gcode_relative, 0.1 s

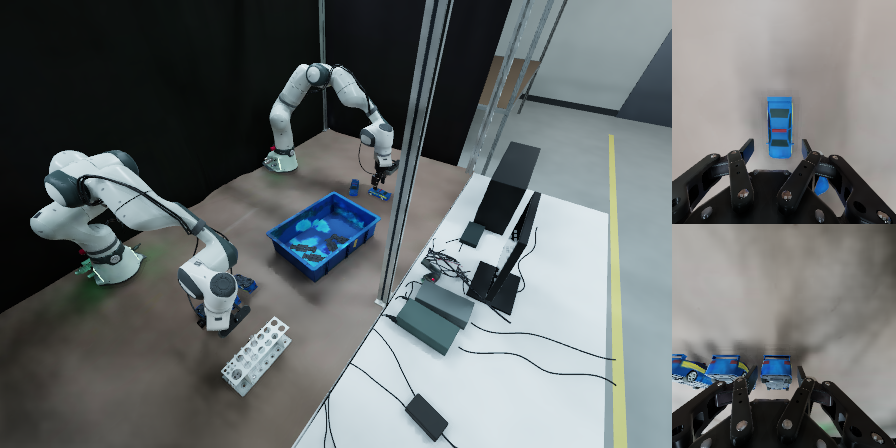R 527 -441 46, -46 -1 -89, 2 -100 0, 66. L 621 619 66, -1 2 -100, -5 -100 -2, 78. Camera 1220 -664 1020, -43 61 -67, 82 58 0

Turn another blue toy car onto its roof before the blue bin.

T1 G91 G1 X-0.6 Y2.3 Z14.0 A0.4 B-0.2 C0.4 S66.1
T2 G91 G1 X-0.5 Y0.0 Z-6.3 A0.0 B0.0 C0.0 S78.1
